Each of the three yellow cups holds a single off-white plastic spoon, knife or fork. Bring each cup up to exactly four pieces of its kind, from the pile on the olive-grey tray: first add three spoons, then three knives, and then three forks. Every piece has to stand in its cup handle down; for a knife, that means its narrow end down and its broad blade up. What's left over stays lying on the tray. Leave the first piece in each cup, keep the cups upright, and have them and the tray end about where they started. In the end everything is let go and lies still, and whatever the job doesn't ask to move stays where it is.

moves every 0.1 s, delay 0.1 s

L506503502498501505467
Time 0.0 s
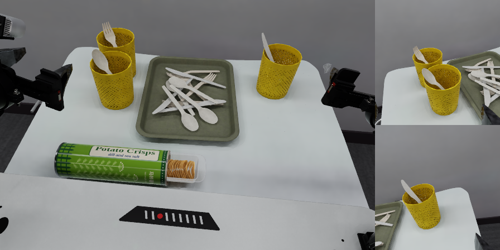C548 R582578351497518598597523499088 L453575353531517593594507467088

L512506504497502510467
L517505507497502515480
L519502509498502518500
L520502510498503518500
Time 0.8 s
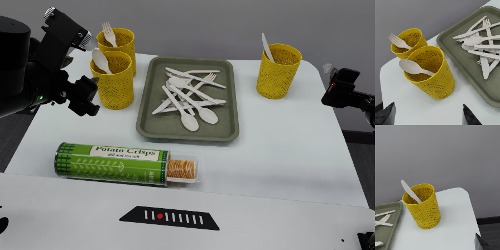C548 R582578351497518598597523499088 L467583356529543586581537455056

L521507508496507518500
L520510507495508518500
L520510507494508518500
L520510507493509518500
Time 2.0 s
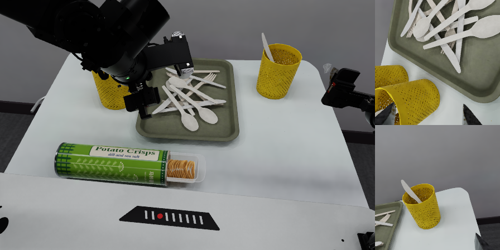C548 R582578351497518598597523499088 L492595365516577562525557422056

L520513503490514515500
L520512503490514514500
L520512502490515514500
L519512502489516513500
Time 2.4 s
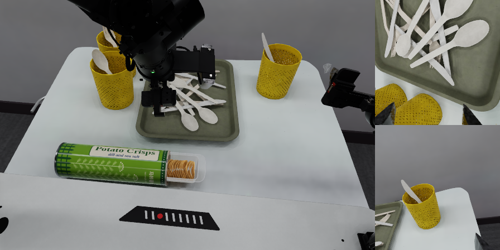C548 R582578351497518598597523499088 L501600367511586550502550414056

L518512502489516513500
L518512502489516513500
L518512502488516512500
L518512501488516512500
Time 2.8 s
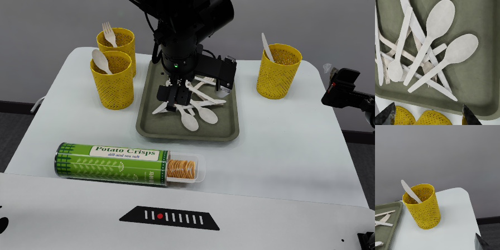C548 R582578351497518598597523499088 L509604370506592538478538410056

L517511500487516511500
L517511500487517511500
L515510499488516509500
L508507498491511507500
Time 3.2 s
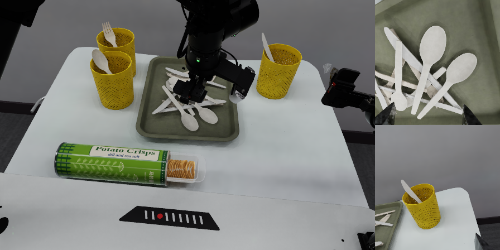C548 R582578351497518598597523499088 L518609372500597525457522412056

L506505497492509506500
L507504498492509505500
L506505497492509504500
L504504496493507504500
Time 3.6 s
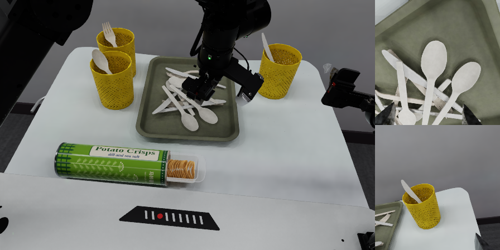C548 R582578351497518598597523499088 L522611373496598517446513417056

L501502497495505503500
L501502497495504503500
L503502497494505502500
L503502497494506503500
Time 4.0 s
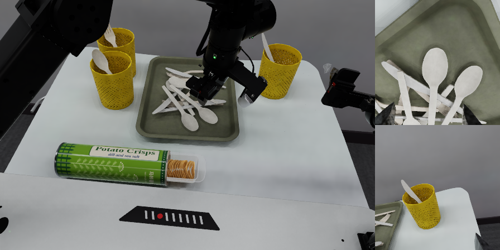C548 R582578351497518598597523499088 L524613373494599513441507419056

L501502497494505503500
L499501496496503502500
L497500496497502501500
L498499497
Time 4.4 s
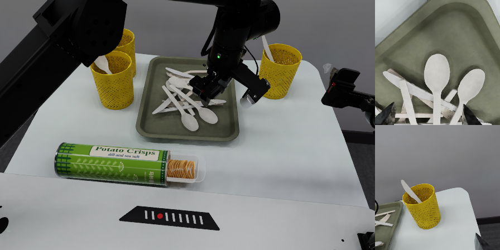C548 R582578351497518598597523499088 L526614373493599510437503422056

L498499497
L498499496
L498499497
L498499497
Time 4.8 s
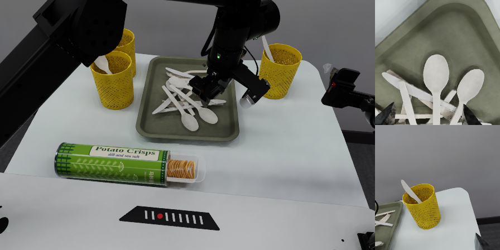C548 R582578351497518598597523499088 L525614373493599509437503422056

L498498498
hold
hold
L500498501
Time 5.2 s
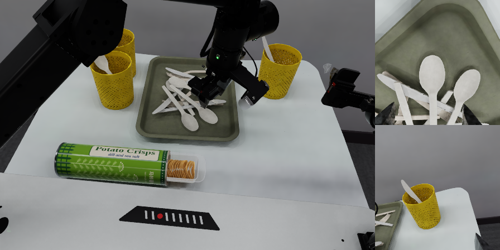C548 R582578351497518598597523499088 L525614372492599508437501423056

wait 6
L501508499502500503488
L502517498504500505488
L501528498505499507493
L499535499504499507500
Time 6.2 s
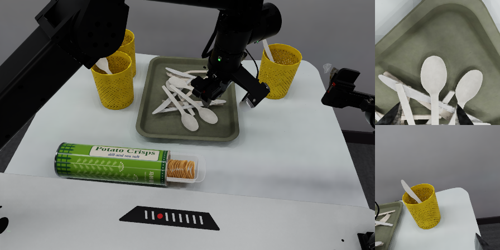C548 R582578351497518598597523499088 L526616372490599511436502423045

L497532502503499505500
L496526503503499503500
L497519503
L497516503
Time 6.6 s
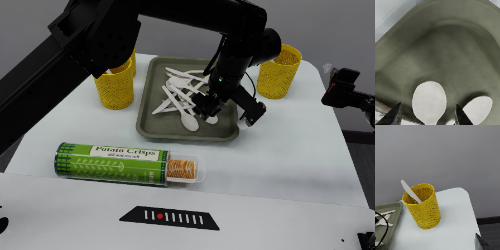C548 R582578351497518598597523499088 L525625372486598514436501423044

L497511502
L497508501
L498506500
L498506500
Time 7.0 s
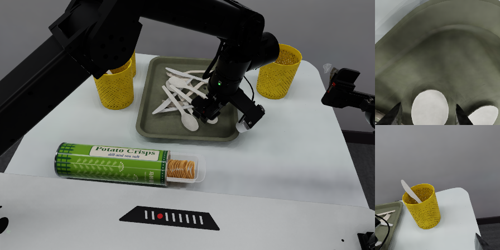C548 R582578351497518598597523499088 L525627373486598514436502423044

L497506500500499501460
L498504500500499501460
L499503501500500500471
L499502501500500500471
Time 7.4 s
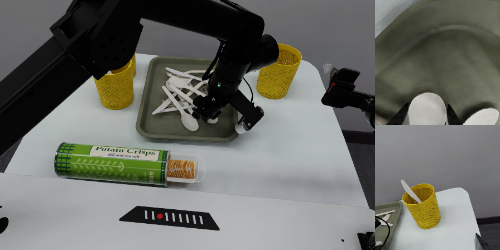C548 R582578351497518598597523499088 L524628373485598514436501423030

L500502500500500500471
L500493500
L499484500
L497472501503495498490
L495460502505491496490
L495461503508488493490
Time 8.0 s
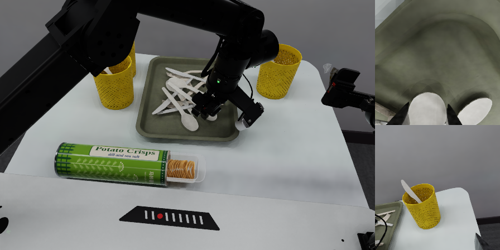C548 R582578351497518598597523499088 L524623373485598515439503421030

L493468503509486492490
L494475504509485492490
L495476505509486491490
L496479504508488492490
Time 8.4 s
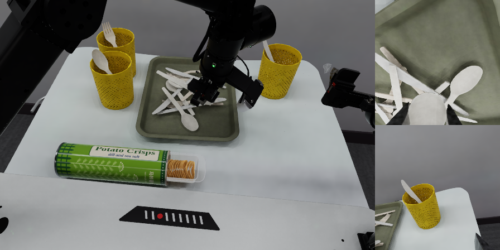C548 R582578351497518598597523499088 L520613373490597523454516413030

L498482504507490493490
L500488503505494496490
L501492502503497498490
L501494501
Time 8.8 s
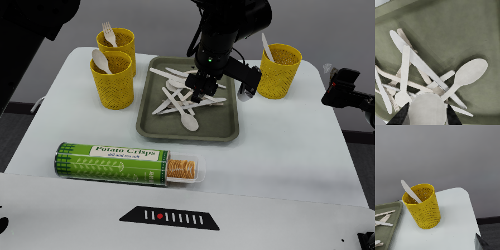C548 R582578351497518598597523499088 L519609374494596528464524410030

L501494500
L501494500
L501494500
L501495500
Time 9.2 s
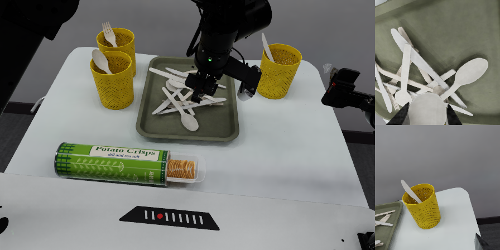C548 R582578351497518598597523499088 L519608374494596529465525410030

L501498500
hold
hold
L498496501502496498490
L495492502505492496490
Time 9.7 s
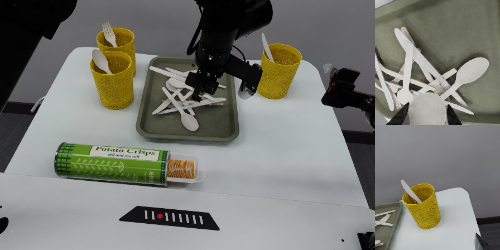C548 R582578351497518598597523499088 L519607374494595529466526410030

L493488504508488493490
L492486506510485491490
L491485507510483490490
L490484508510483490490
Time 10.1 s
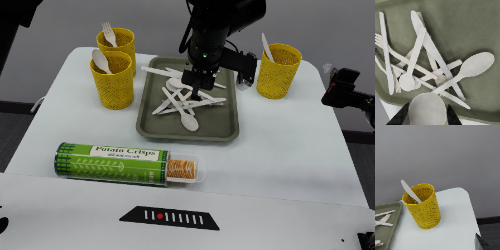C548 R582578351497518598597523499088 L516603375497593538481537409030

L489485508510483489490
L488485508511483489490
L488485509511483488490
L488484509511484488490
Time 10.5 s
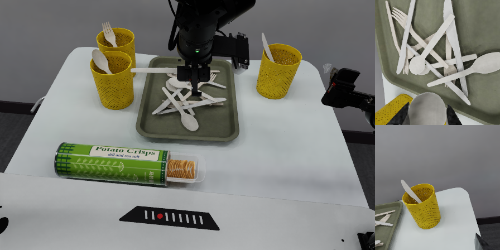C548 R582578351497518598597523499088 L512597376500587549505549413030

L488484509510484487490
L488484509510484486490
L487485509510485486490
L486484510510485486490
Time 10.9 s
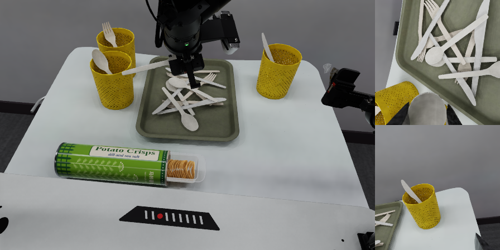C548 R582578351497518598597523499088 L507591378503581559529556422030

L486484510510485485490
L485484510510485485490
L485484510510486484490
L484483510510487484490
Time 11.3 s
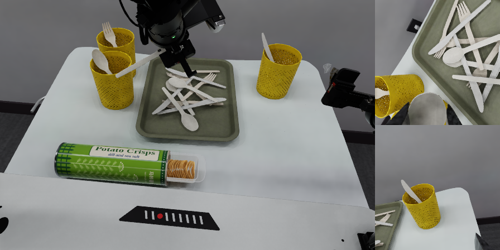C548 R582578351497518598597523499088 L501585381506573568552556436030

L483483511510487484490
L482483511510487483490
L481483512509488483490
L480482512509488483490
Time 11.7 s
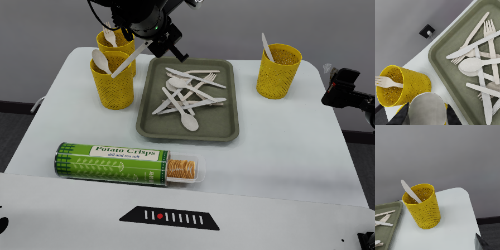C548 R582578351497518598597523499088 L494579384508564577572550451030

L480483512509489482490
L479483511509490481490
L479483512509491481490
L479482512509492481490
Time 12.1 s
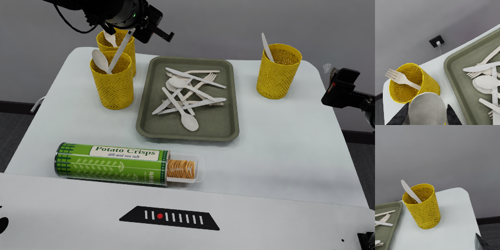C548 R582578351497518598597523499088 L485573387509554584587537468030

L479483512509492481490
L479483511509493480490
L481486510508494482490
L483489510508495483490
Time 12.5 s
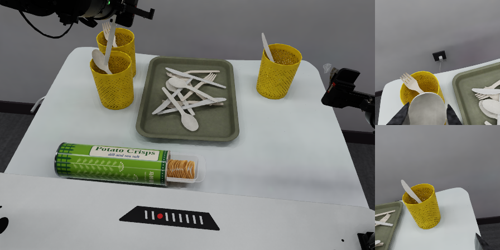C548 R582578351497518598597523499088 L475568391510543590596518481030

L487498508506497486490
L490504507505498488490
L495517505503499492490
L497529504502499494490
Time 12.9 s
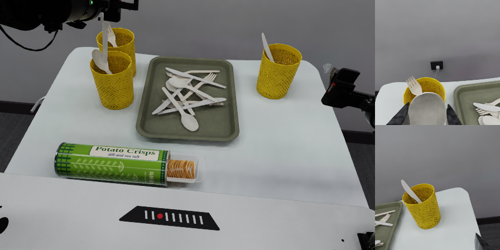C548 R582578351497518598597523499088 L470569393511536593599503487030

L500536502500500497490
L501535502
L502531503
L502517503
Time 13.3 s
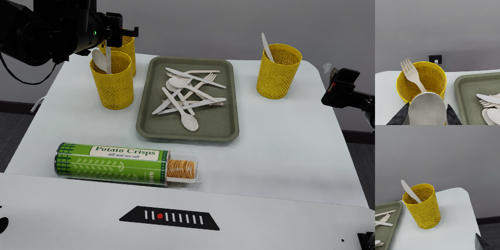C548 R582578351497518598597523499088 L469583393511537592599501488030

L502512503501501499490
L501514502
L501520501
L501516501
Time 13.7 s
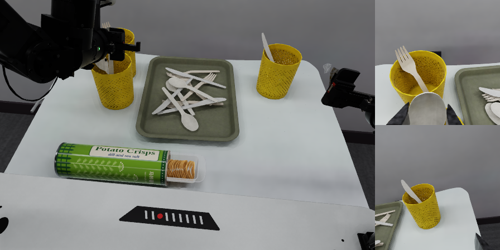C548 R582578351497518598597523499088 L469590393511538592599501487030

L501509502
L501507502
L501507501500500499490
L501508501
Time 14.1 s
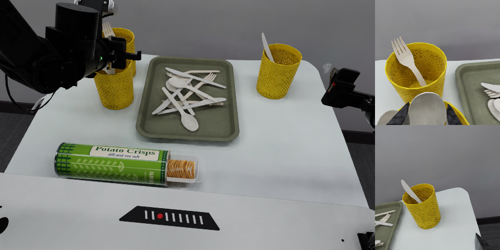C548 R582578351497518598597523499088 L469595393512538592599500487030

L501508501
L501509501
L500507501
L500504501
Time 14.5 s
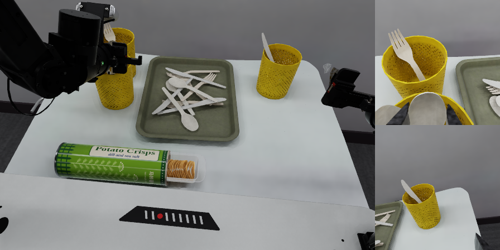C548 R582578351497518598597523499088 L469598393511538592599500488030

L501501501
hold
hold
hold
L500501500500501500514
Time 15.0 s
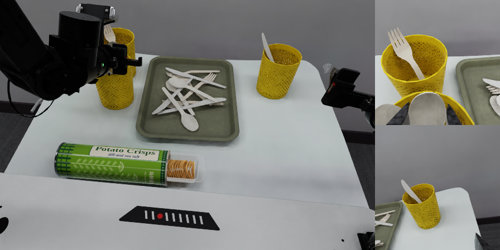C548 R582578351497518598597523499088 L469598393511538592599500488030

L500500500500501500509
L500500501500500500507
hold
hold
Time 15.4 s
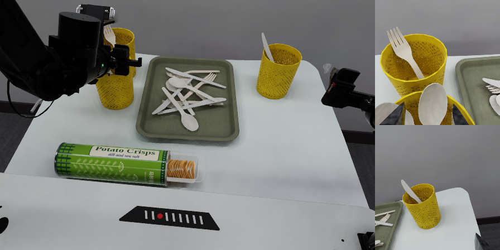C548 R582578351497518598597523499088 L469598393512538592599500487038

hold
L500492493499500500500
L498485486498500500500
L496477477495500501500
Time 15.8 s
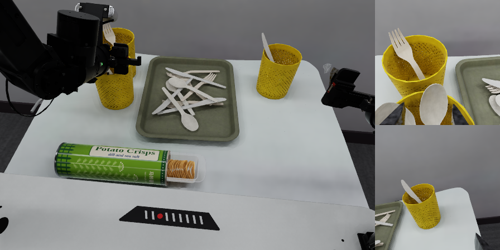C548 R582578351497518598597523499088 L469596392512538592599499487038

L496476471493500503500
L499483473491502508500
L502493476489504513500
L506502483489507516500
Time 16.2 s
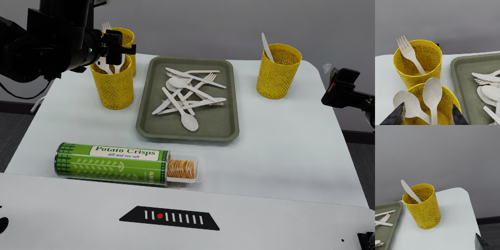C548 R582578351497518598597523499088 L469586383513544589599502485038

L508505488491509518500
L508509492492510520500
L509510494493510520500
L509510495493511519500
